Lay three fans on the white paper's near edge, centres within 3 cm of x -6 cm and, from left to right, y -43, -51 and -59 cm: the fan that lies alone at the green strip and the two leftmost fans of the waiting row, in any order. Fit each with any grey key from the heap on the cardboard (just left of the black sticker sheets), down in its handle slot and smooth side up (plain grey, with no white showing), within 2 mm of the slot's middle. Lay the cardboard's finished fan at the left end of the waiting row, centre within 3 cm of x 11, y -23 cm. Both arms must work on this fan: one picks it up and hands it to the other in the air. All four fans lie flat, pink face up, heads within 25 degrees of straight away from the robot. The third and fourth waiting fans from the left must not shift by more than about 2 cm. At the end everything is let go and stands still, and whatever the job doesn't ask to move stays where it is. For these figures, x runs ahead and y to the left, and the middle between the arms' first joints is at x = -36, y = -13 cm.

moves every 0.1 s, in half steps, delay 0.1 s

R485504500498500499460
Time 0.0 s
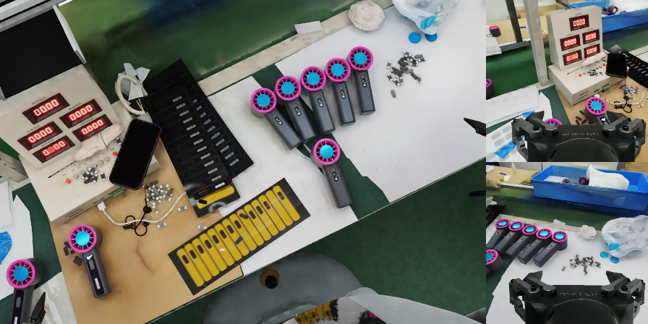C576 R613711333446559560573498569102e636681201 L397714243503560580600498498102e468681133

R470508499497500497460
R434514500494502493460
R406522498490502492472
R375522496488500491484e521488517
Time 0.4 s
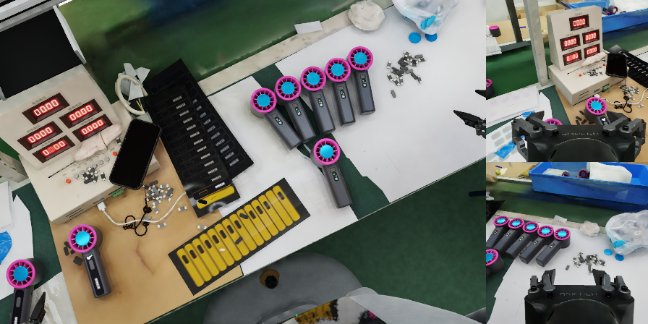C576 R602715332450565557574498567053e639678203 L397714243503560580600498498102e468681133

R364526496487500490492e645360557
R356530489484498487500
R353554479477498482500e670300702
R334564469471500480500e612348758
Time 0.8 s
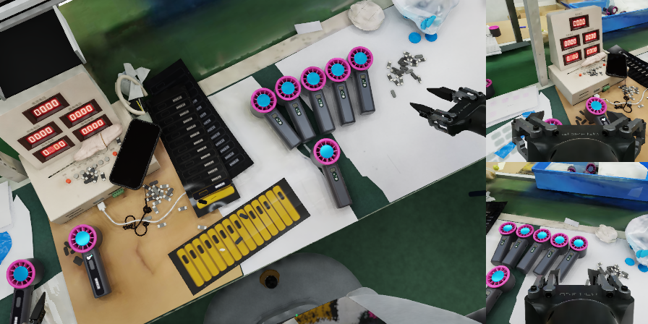C576 R583715336453568556576498565045e653666213 L397714243503560580600498498102e468681133

R330570464470500478500e547416782
R335566466472500474500e487470785
R347560473474500473500e438508770
R349556484477502472500e397524765
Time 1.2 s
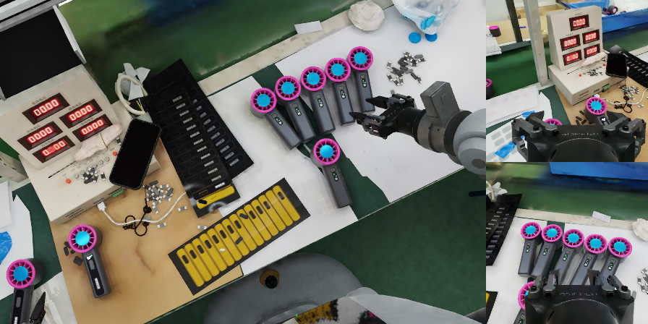C576 R554723333457577546577505564045e661655250 L397714243503560580600498498102e468681133

R342558492476502467500e357544757
R338558497479500466500e330554738
R335552498481496467500e311554714
R373542502491494473500e347526661
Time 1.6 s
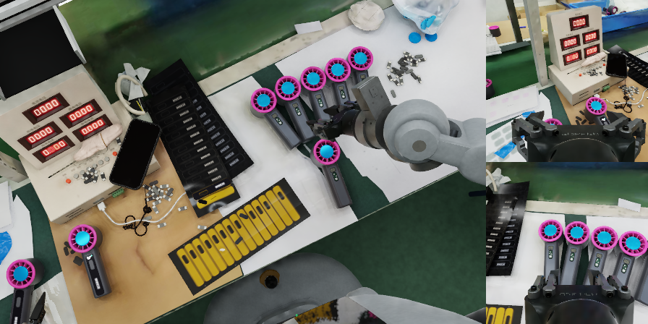C576 R533732330466587536580507560045e647663277 L397714243503560580600498498102e468681133

R423526511500492485500e406500592
R479516509500498494500
R500506506
R498500499
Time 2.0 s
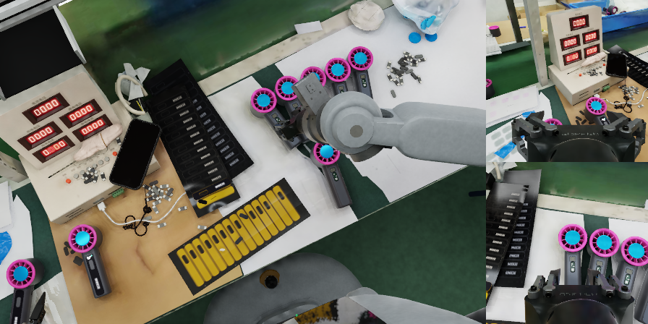C576 R520737331473591533579501562045e629666296 L397714243503560580600498498102e468681133

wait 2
R497512503
R493524506
R493542508e490490515
R493552508e488486519
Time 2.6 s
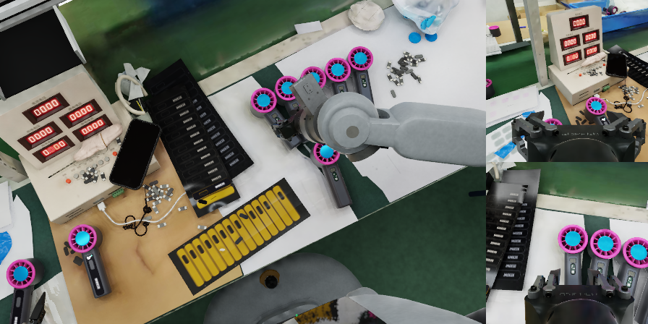C576 R518741332473590533579501562045e628667296 L397714243503560580600498498102e468681133

R498544510
R500536506
R499520504500500500475e493482517
R500510500500500500475e495470524
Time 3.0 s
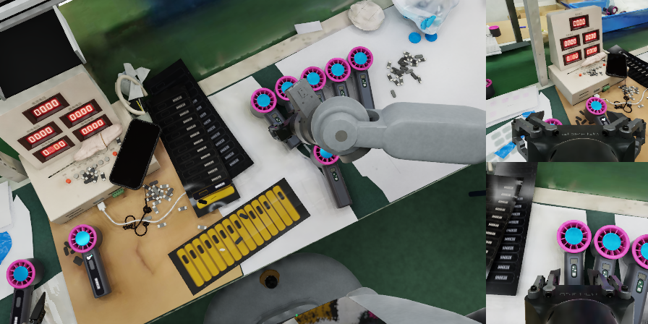C576 R517748333473590533579501562042e626665298 L397714243503560580600498498102e468681133

R503498503500500500482
R505498504500500500487
R502498505500500500487
R500498504500500500487
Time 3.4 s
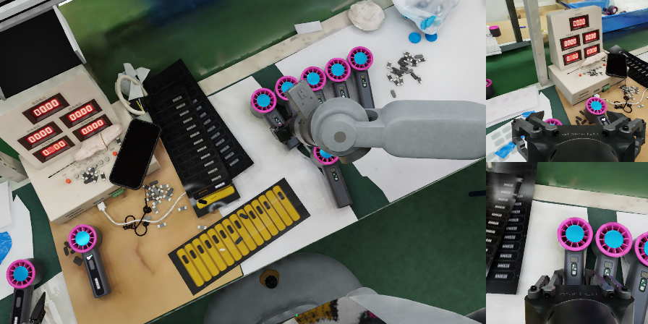C576 R518748333473591533578501562034e626662301 L397714243503560580600498498102e468681133

R501486503
R499472502
R499432502
R497404501e508448524
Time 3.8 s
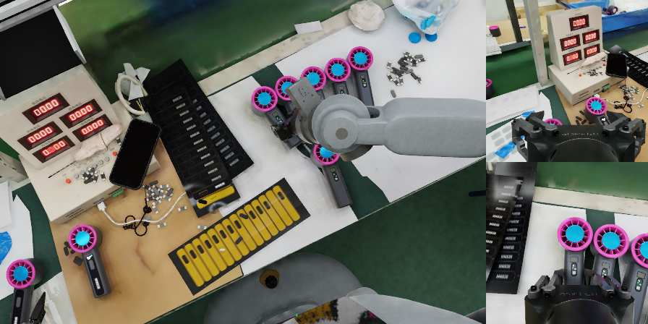C576 R518743332474591531579501561034e628658301 L397714243503560580600498498102e468681133

R533404502504504501490e540430507
R577422502504506500490
R617464492503510499490
R626488491502510501490
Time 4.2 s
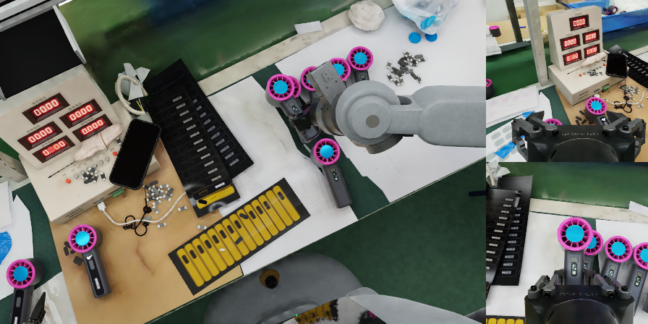C576 R531728333475590535581501558034e638647297 L397714243503560580600498498102e468681133

R637506485498510499490
R639506485498512499490
R637506485498512499490
R637506485499512497490
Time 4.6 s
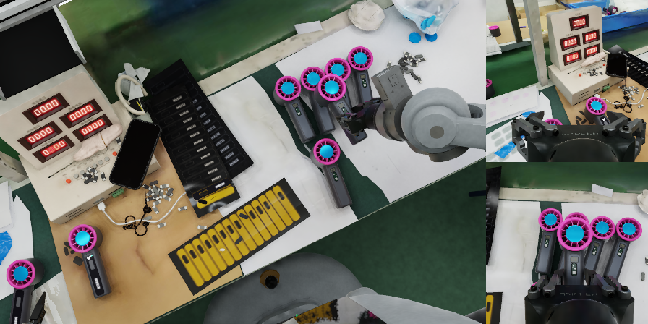C576 R554729331476590536585501553034e655635282 L397714243503560580600498498102e468681133

R639506485499514497490
R639506485500514500490
R641508486500512500490
R643510487499512497490
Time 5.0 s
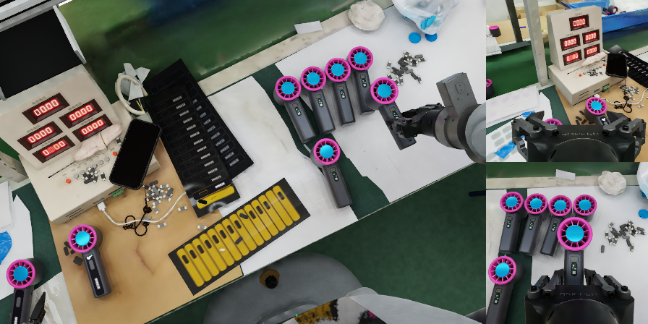C576 R581730329479590538589502546034e665619263 L397714243503560580600498498102e468681133

R630522491499512497490
R615534491499512497490e498444473
R581546491496508499490e495470502
R556550494
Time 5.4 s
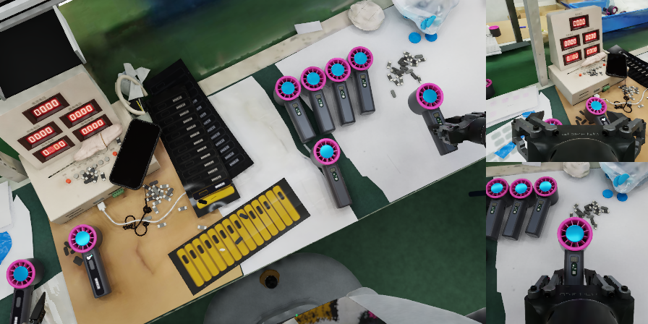C576 R604734327482590539592501539034e667608253 L397714243503560580600498498102e468681133

R529554498
R517558496
R508550495
R508542497
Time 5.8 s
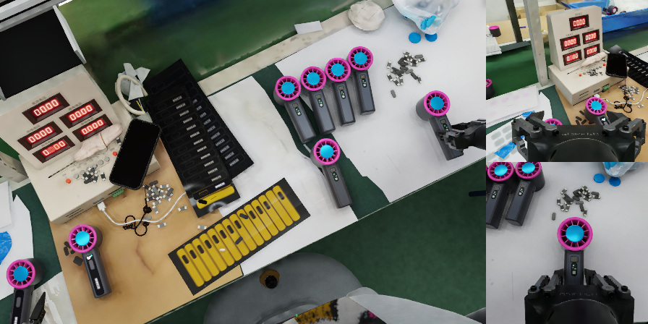C576 R610745327483591539592501539034e666610257 L397714243503560580600498498102e468681133

R505524498
R501510496
hold
hold
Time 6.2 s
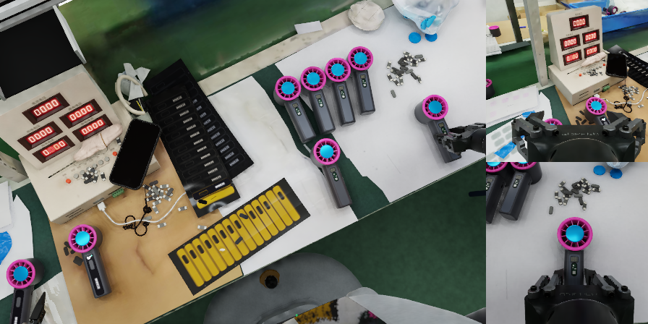C576 R610748327483591539592501539034e666612259 L397714243503560580600498498102e468681133

R499500497500502500514
R499500497500502500512
R499500497500500500509
R501500498
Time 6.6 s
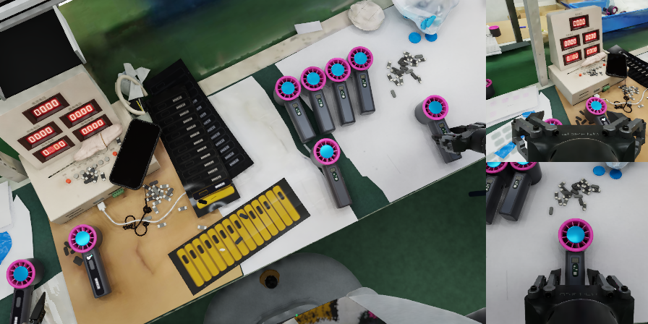C576 R610748327483591539592501538044e666611258 L397714243503560580600498498102e468681133

R501486498
R501472498
R490440505
R476416506
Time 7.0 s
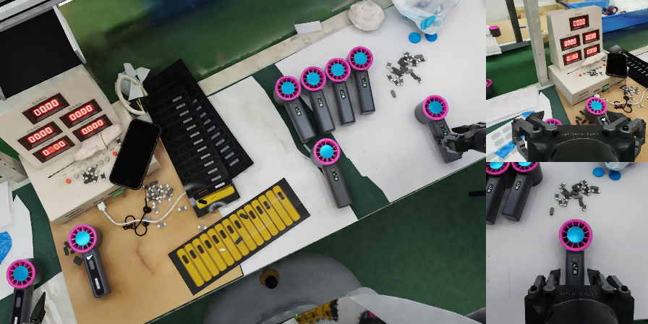C576 R610744326483591538592501538044e666610257 L397714243503560580600498498102e468681133

R428434515
R386466518
R352488515501494503500
R354494516501494503500
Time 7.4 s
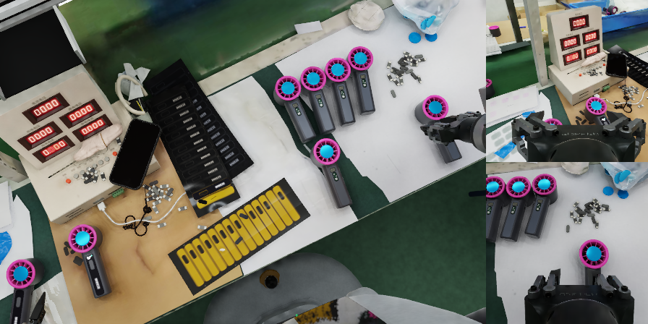C576 R596735329485591539593500537044e666613259 L397714243503560580600498498102e468681133

R356494517501496503500
R359494516501496503500
R359494516501494503500
R360496516e434616575
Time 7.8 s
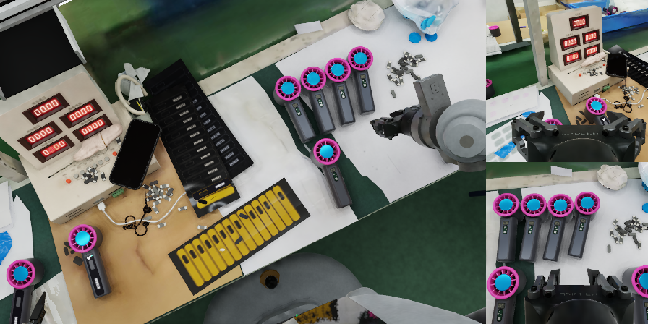C576 R565735331484591538592500540044e657635277 L397714243503560580600498498102e468681133

R362496519e420616572
R361500515
R378500517501498503500
R390500517
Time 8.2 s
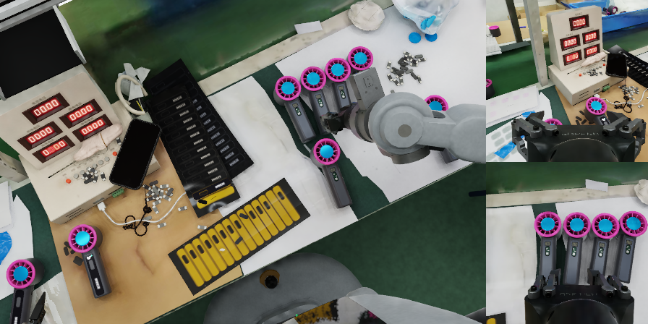C576 R542734334483591538591500541044e644653290 L397714243503560580600498498102e468681133

R433512512
R464520505
R493514506e490494513
R498506499e498488510
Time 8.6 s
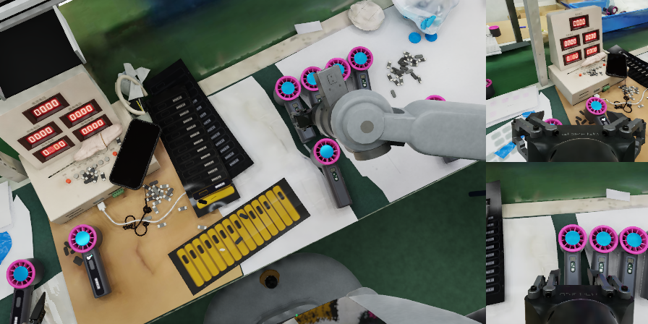C576 R530737336482590539591501541044e633661296 L397714243503560580600498498102e468681133

R500498504
R503500503
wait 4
R500510504
R499522508
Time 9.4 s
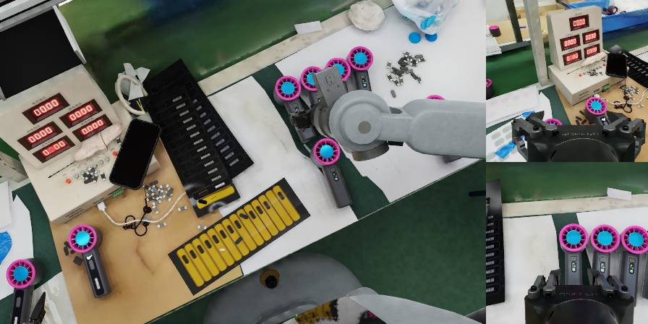C576 R530737337482590539591501541044e632660297 L397714243503560580600498498102e468681133

R497542512
R492554510
R496548505e487506506
R497538501e491500507
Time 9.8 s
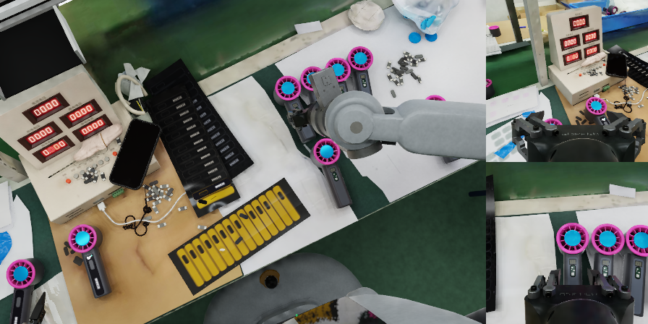C576 R529745339482590539591501541044e631662297 L397714243503560580600498498102e468681133

R499518504500498500476
R497506501500498500476
R497500501500500500483
R497500501500500500488
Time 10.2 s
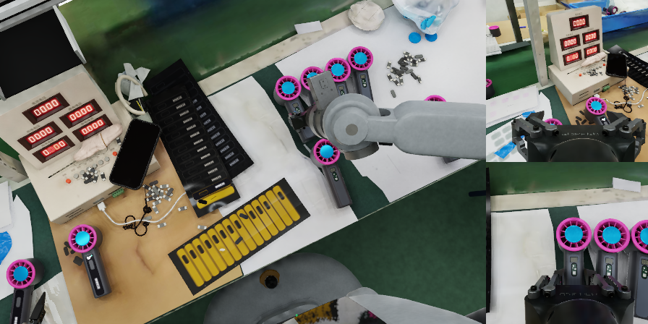C576 R529748339482590538591501541034e630661298 L397714243503560580600498498102e468681133

R498500499500500500487
R498500499500500500487
R498486499
R498472499
R497432501
R499402504
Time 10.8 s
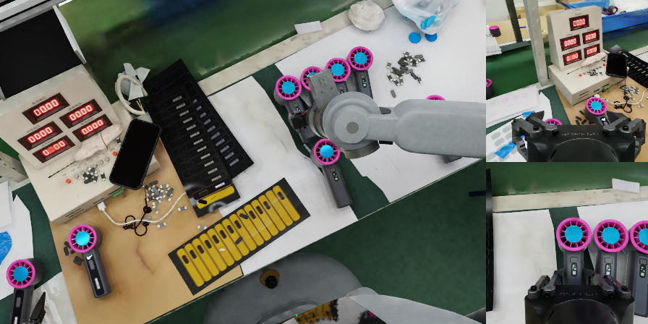C576 R529745338482591537591501541034e631660298 L397714243503560580600498498102e468681133

R532402495
R570422480
R612464466
R619488459502502501490
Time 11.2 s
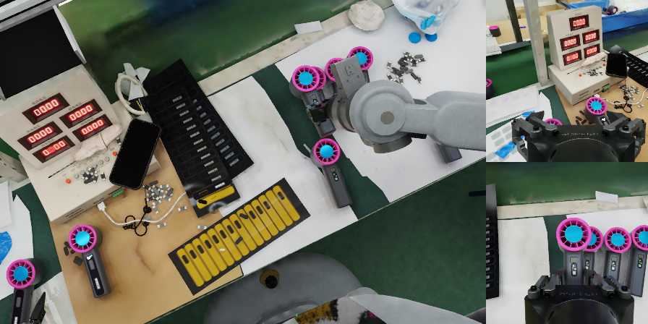C576 R539730336482591538591501541034e641650294 L397714243503560580600498498102e468681133

R630504452
R628506451
R632506453499502497490
R633508451
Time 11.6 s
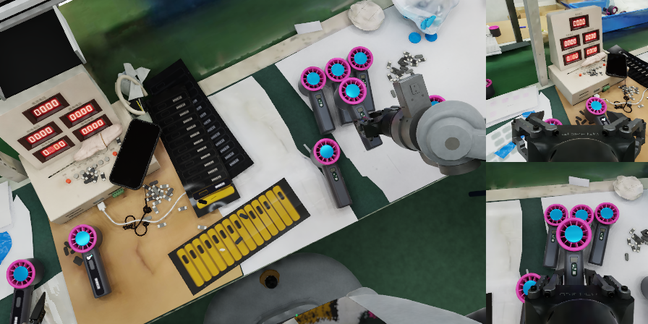C576 R564730328482590539592501540034e659633276 L397714243503560580600498498102e468681133

R620520457498504499490
R609534463
R575544473
R553550484
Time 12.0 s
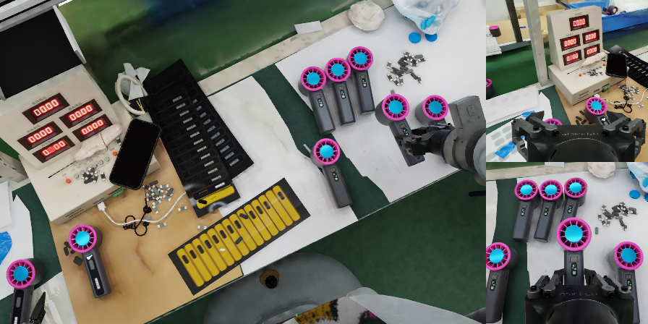C576 R587735321483590539592501539034e666616262 L397714243503560580600498498102e468681133

R525554491
R517558494
R508548495
R508538497
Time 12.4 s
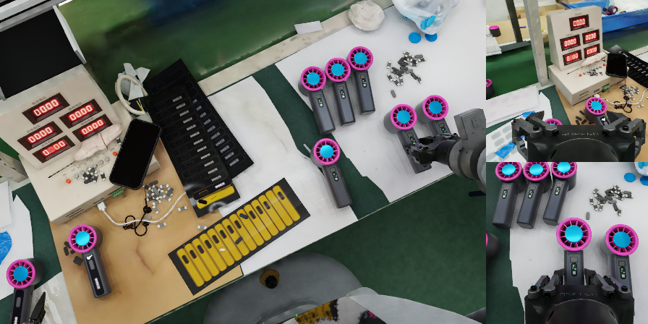C576 R591745320483590539592501538034e665617263 L397714243503560580600498498102e468681133

R503520499
R499508497
hold
hold
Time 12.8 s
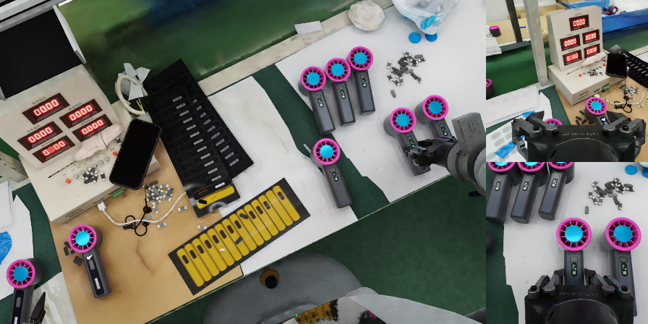C576 R592748320483591539592501538034e665619264 L397714243503560580600498498102e468681133

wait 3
R498500499500500500514 L504504500496496499460
R498500499500500500512 L508508501492492499460
R498498499500500500510 L520514504479484498460
L530520505472478495472e457388423
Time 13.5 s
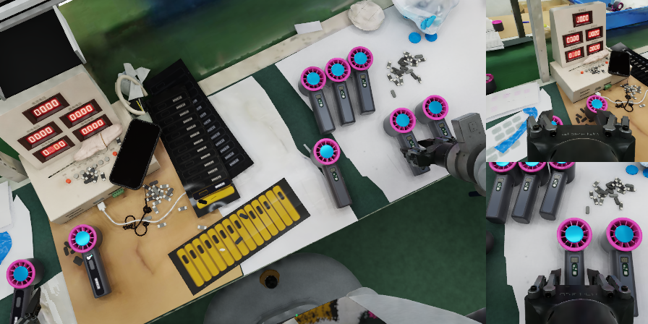C576 R592748319483591539592501538044e665618264 L397716243498566575600496506062e465674129

R502482501 L543522510465472495484e358226380
R502466501 L553544495451466494492e297178427
R483434493498502499500 L584574494457462494500e333266478
R465414484494502498500 L617606492462460492500e373364513
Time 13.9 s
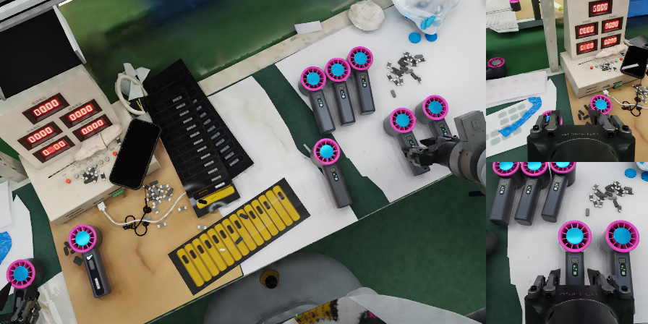C576 R591744319484591538593501538045e665618263 L399715246488573567598498520046e453652119

R417436465491500496500 L633620490484472496500e425410511
R383472448485500494500 L631614489506486502500e466446504
R353492432480498496500 L594580485509496499500
R357492438482498497500 L536546490505500498500
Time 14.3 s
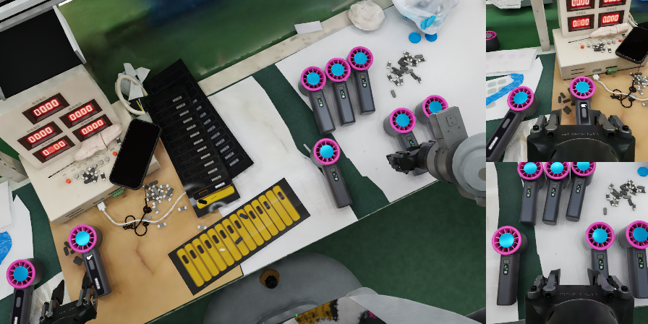C576 R576735310490595529594499535045e662625269 L418733247478575563594500534046e441636119

R367496444484498498500 L503518499
R380500449484500498500e407634578 L501510498
R420510469490500498500e432592547
R453520482
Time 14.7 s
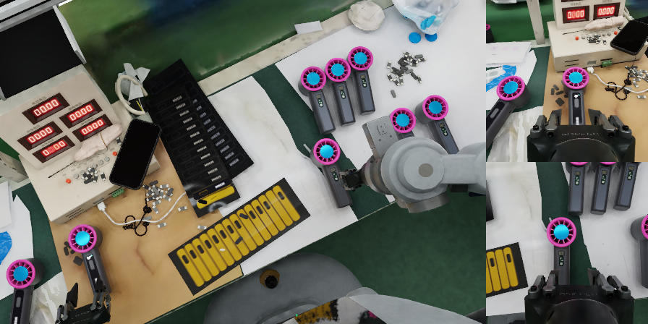C576 R551735298492598517594501535045e648650286 L420737246478574564594498534046e441636119

R489516496
R497506497
hold
hold
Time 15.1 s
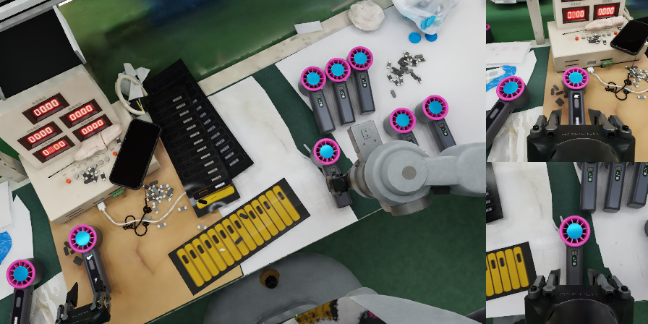C576 R549737298493598517594501535045e644655289 L420737246478574564594499534046e440637120

R500514504 L500510504
R500524511 L503522510
R497542514 L501540513
R496552516 L499552514
R499548508e490502509 L496546509
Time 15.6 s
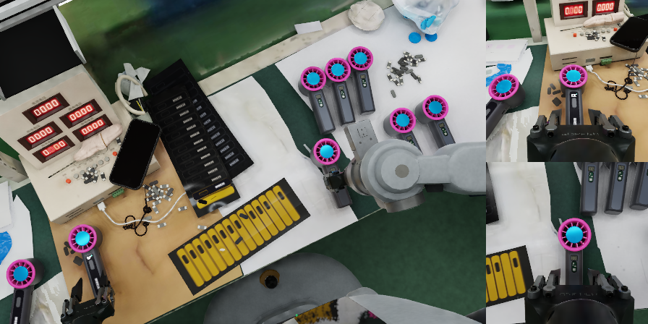C576 R548742300493598517594501535045e643656289 L421742249479574564594498533046e438640122

R502538505e492498510 L497536503
R502518507498502499476 L497520501497498501475
R501508503498502499476 L496508499497498501475
R497500503500500500482 L500500500500500500483
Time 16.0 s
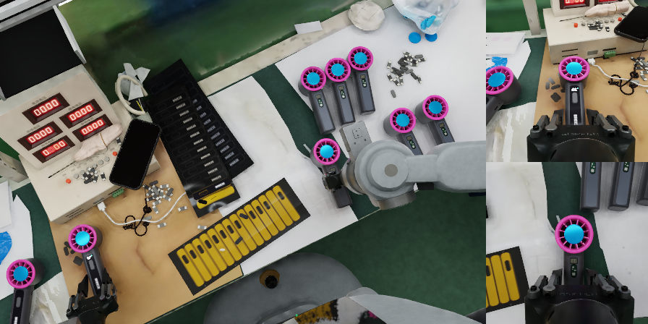C576 R549748301493599516594501534036e642657290 L420748250478574563594499534036e435645124

R499500504502500501488 L500500500500500500488
R499500504502500501487 L500500500500500500488
R499500502500500500487 L500500500500500500488
R502486501 L500486500
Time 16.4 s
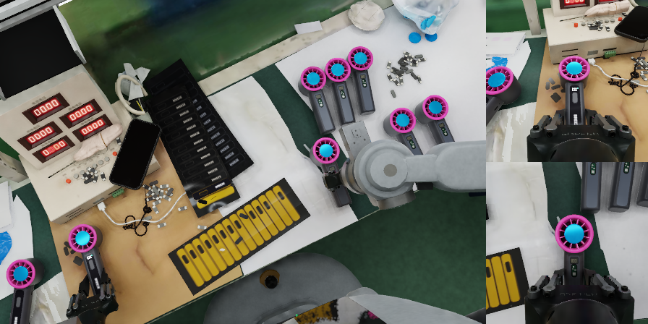C576 R548749301493598516594501534034e642656290 L420748250478574563594499534034e436644124

R506474502 L500474500
R523446513 L504438506
R539426522 L510410508
R576448542504496501490 L546412537504508500490
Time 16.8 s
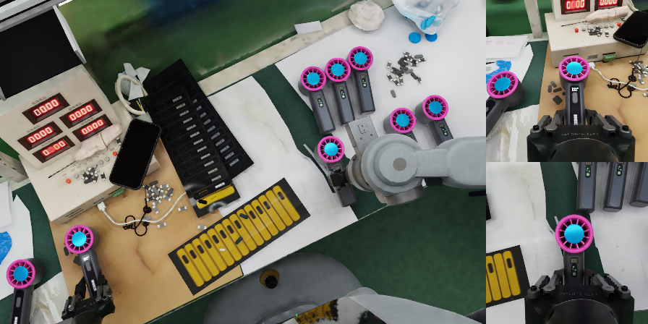C576 R553740302494599515594501534034e647650287 L421739249478575562594499534034e435642124

R604480553504494501490 L581432562504514500490
R608512547 L605464578503518499490
R587526536501500498490 L612486582503520499490e412552582
R549538517 L614498581503520499490e412562599
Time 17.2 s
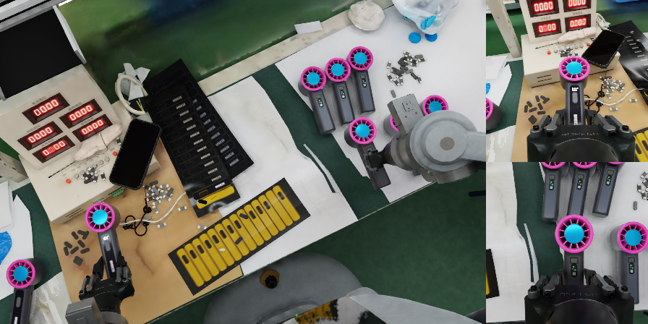C576 R568739310491598516593502538034e657637279 L435731260483574565597499526034e431646129

R532544511 L611500578502520501490
R509540499 L613500579503520499490
R503534499 L613502579501518498490e512624591
R498518499 L608502581501518498490e522620597
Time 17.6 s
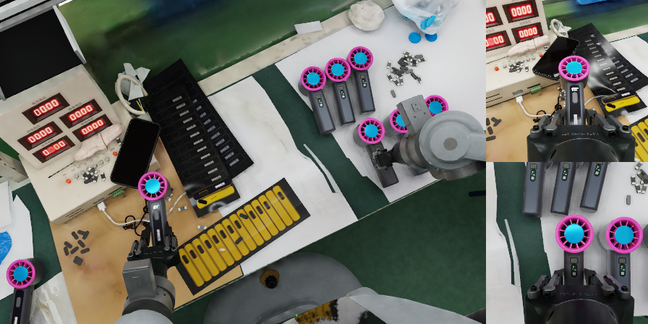C576 R573747312492598516593501537034e658636277 L458732276492575566599500512034e422664147

R498506499 L608502581503518499490
L607504578503518499490
L607504578502518501490e480548649
L590502572502516501490e486534641
